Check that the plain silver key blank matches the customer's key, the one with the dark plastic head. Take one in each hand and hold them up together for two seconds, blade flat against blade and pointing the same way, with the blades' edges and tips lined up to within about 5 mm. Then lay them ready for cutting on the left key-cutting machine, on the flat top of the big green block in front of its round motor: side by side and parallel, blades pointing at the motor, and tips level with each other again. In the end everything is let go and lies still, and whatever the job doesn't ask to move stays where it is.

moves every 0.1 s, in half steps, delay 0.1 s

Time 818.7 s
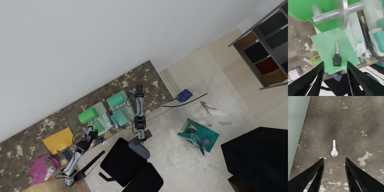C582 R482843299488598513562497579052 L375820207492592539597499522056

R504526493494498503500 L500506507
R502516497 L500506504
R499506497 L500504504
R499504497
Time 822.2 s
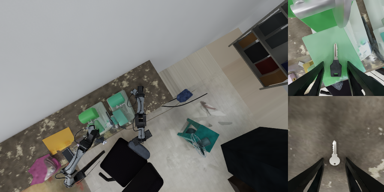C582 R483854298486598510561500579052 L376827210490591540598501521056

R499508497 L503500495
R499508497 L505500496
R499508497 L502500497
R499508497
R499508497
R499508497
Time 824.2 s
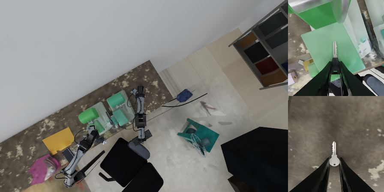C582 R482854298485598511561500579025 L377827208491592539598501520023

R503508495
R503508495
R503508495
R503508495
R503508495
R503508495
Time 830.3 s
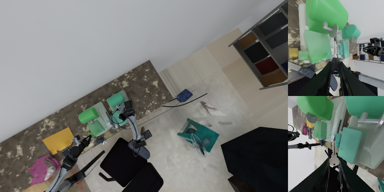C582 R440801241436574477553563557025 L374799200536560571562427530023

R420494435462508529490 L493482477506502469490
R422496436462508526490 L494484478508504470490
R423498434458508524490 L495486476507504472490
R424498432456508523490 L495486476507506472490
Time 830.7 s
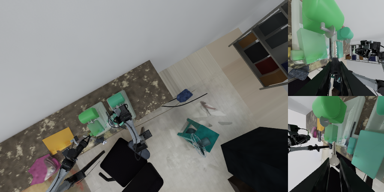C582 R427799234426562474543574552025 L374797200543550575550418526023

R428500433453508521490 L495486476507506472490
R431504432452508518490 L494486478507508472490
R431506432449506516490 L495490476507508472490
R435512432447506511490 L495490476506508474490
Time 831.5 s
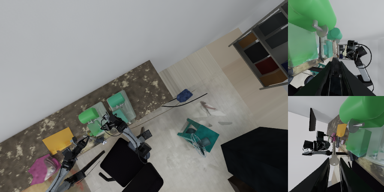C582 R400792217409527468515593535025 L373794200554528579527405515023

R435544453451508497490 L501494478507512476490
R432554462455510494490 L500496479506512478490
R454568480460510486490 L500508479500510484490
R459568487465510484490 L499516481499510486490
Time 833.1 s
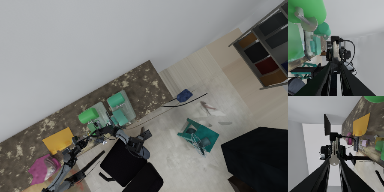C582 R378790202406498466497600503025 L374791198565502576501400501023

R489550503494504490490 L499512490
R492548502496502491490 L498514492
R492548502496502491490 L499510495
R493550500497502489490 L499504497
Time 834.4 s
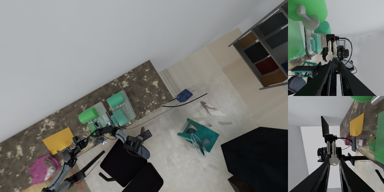C582 R377796202405501468502600500025 L373792197567502574501400502023

R500490496 L502512501
R500488496 L503510502
R501486498 L502502501
R501486498
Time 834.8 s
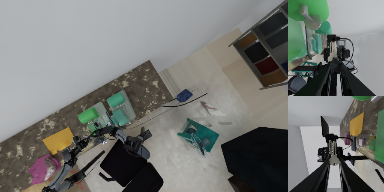C582 R377796202405502468502600500025 L374794197567502574501400502023

R500484500
R501484498
R501484498
R500482500
R502480501
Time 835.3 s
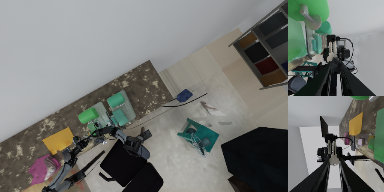C582 R376797201405503468503600499025 L374794197567502574501400502023

R502480501
R500480500
R500486500
R499490502
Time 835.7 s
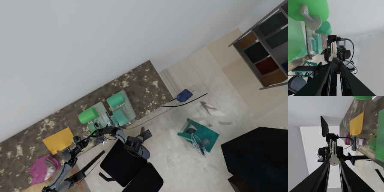C582 R377796201405502468503600499025 L374794197567502574501400502023

R499492502
R499492502
R499494502
hold
hold
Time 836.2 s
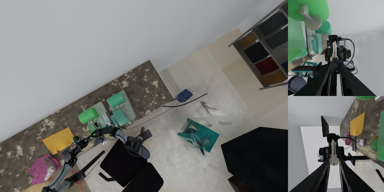C582 R377795201405502468502600500025 L374794197567502574501400502023

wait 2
R497500501 L503500499
L504500500
R496500500 L503500502
R494504499 L503500502
R495504497 L505500503
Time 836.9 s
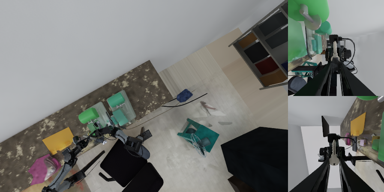C582 R376794201405501468501600500025 L374794197567502574501400502023

R493506496 L507500504
R493508496 L509500505
R491508495 L509500505
R493510496 L508500507
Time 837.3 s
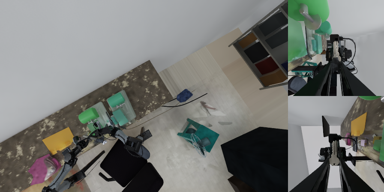C582 R376793201405500467500600500025 L374795197567502575501400502023

R492512498 L506498506
R494514499 L506496506
R494514499 L506494506
R496514500 L506496506
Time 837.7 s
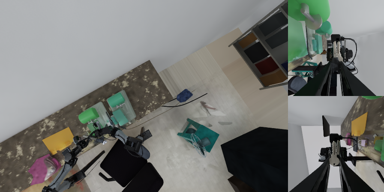C582 R376793201405500467500600500025 L374795197567503575501400502023

R496514500 L504494505
R496514500 L502490504
R497512501 L502488504
R497508501 L502488504
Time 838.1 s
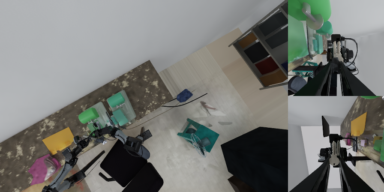C582 R375794201405501468501600500025 L374796198566503575501400503023

R498506499 L503488502
R501504498 L503490499
R502504497 L504492498
R502502497 L505496496
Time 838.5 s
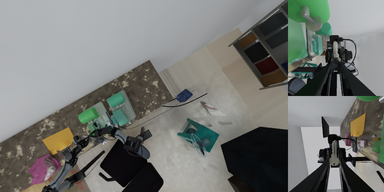C582 R375794202405501469501600500025 L374795199565502576501400502023

R502502497 L505496496
R502502497 L505496496
L505496496
L505498496
R502502497 L504498498
L504498498
L504498498
L504498498
L504498498
L502498497
L502498497
L502498497
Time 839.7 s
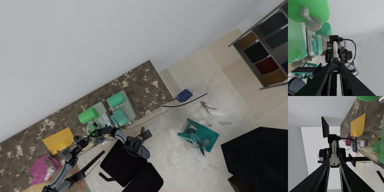C582 R375794202405501469501600500025 L374795199565502576501400502023

L502498497
L502498497
L502498497
L504498498
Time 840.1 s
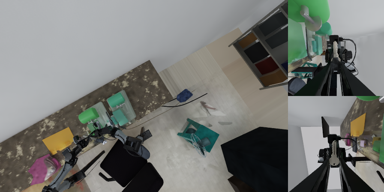C582 R375794201405501469501600500025 L374795199565502576501400502023

hold
hold
hold
hold
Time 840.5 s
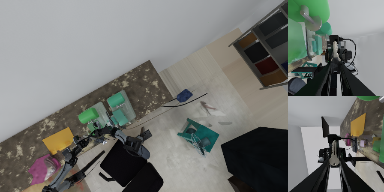C582 R375794201405501469501600500025 L374795199565502576501400502023

hold
hold
hold
hold
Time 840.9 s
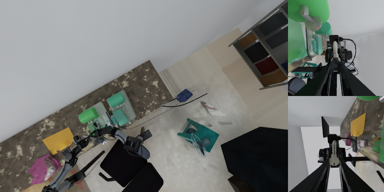C582 R375794201405501469501600500025 L374795199565502576501400502023

hold
hold
hold
hold
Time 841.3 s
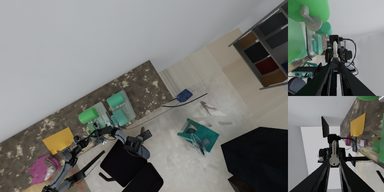C582 R375794201405501469501600500025 L374795198566502575501400502023

hold
hold
hold
hold
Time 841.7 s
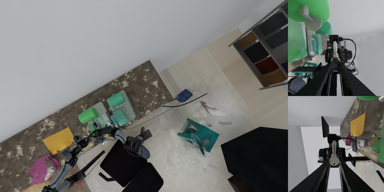C582 R375794201405501468501600500025 L374795198566502575501400502023

R503500502504502493490 L484498491
R507502504507502488490 L467500481
R509498508517504480490 L459500479497498510490
R510472515529506482490 L446518485488488521490
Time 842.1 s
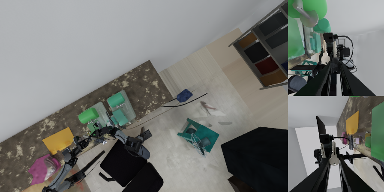C582 R377801200407513467514599498025 L376792196570501572501400500023

R506440522539506488490 L438538496482482531490
R501424531547508495490 L431536506485478533490
R499434534550508494490 L429522514492476534490
R498450538550510490490 L430510517496476535490
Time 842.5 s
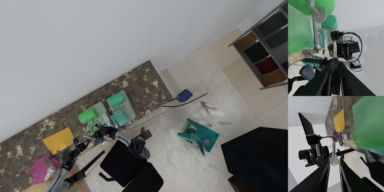C582 R381804199414538466537592509025 L373796190570521568517402513023

R497460540551512488490 L427510518495474536490
R496462542552512486490 L426516519494474538490
R494466543551512484490 L424520523496472539490
R492470546551512484490 L421524524496472539490
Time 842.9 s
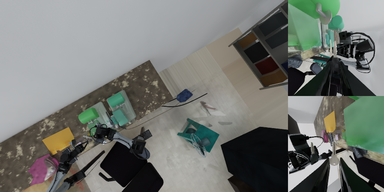C582 R384805199422555471551583522025 L371796188567534566530406517023

R489482547549512480490 L420526525495470541490
R490500550547512474490 L419528524494470543490
R487508550547512472490 L420528525494472543490
R487506550548512473490 L421532524493472544490
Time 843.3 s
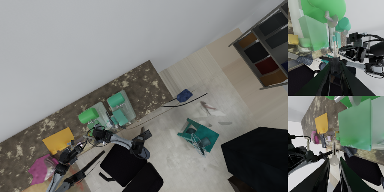C582 R385806200433572481564569536025 L367798187559548565544413523023

R487504550548512473490 L423536525493472544490
R488504553548512473490 L424546527492472546490
R487506555548512473490 L424554527488472549490
R487508555548512473490 L427562527485474549490
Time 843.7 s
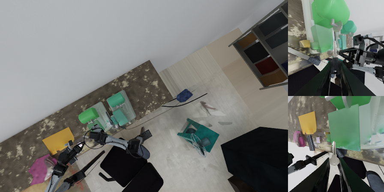C582 R385811201449586494575548545025 L362798188549558565556422527023

R485508554547512472490 L432564525483476548490
R484506555548512470490 L432564525485476549490
R483504557546512473490 L432562525486476548490
R482502554544510480490 L433558523487476546490
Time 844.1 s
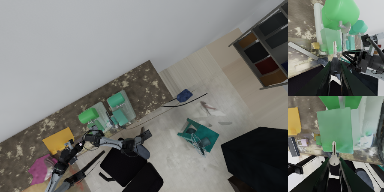C582 R385817203468594508583524551025 L360802188537570562568435533023

R485496554540510484490 L434554522489476542490
R487492550535508488490 L438550519489478538490
R485490549530508492490 L439548518490478533490
R484492546529508494490 L440548516491478532490
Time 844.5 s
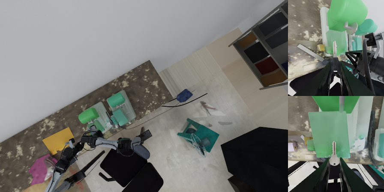C582 R384820206481596520585507552025 L358805190526576559575445537023

R485494545526506495490 L441548514491478532490
R487490539523506497490 L444544513493480528490
R489484535521506500490 L444540513493480524490
R490480533519506504490 L445538512494482522490
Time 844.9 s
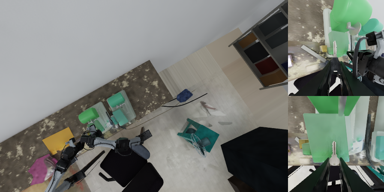C582 R384822207484596523586501552025 L358806190522578559577449538023

R491480532517506503490 L447538511494482522490
R490480529517506503490 L447540511494482522490
R490480529516506505490 L451534508494482518490
R494484526514504504490 L462522506496486514490
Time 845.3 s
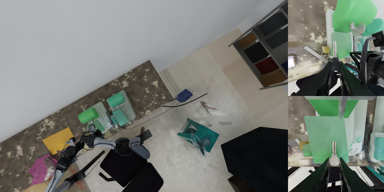C582 R383821208484595526586501551025 L356808191518580558578453541023

R498490520511504502490 L467514504498490511490
R496492514506502501490 L477510503499492506490
R497496510 L488508500
R501502505 L495508497
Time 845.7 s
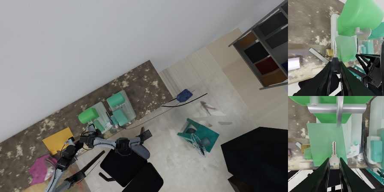C582 R382819211483594531586499550025 L352809192511581558578457545023

R502504501 L499508497
L500508496
L500508496
L500508496
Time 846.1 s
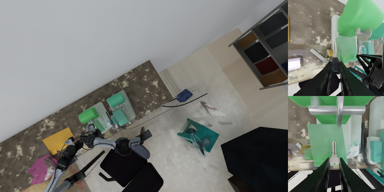C582 R382819211483594531586499550025 L352810192510581558578457545023

L502504497
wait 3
R500504504
R497506510
R497512510
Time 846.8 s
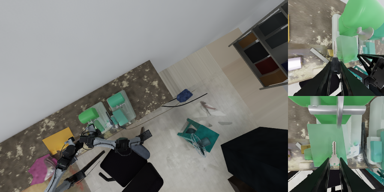C582 R382820211483594531586499550025 L352810191510581558579458545023

R496514511
R497516510
R501522505
R506526501
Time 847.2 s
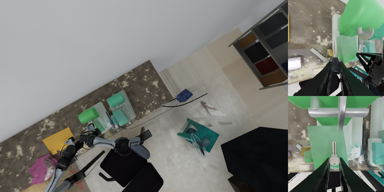C582 R381821212482593531586500550025 L352810191510581558578458546023

R506528501
R506526501
R506524501
R508520502
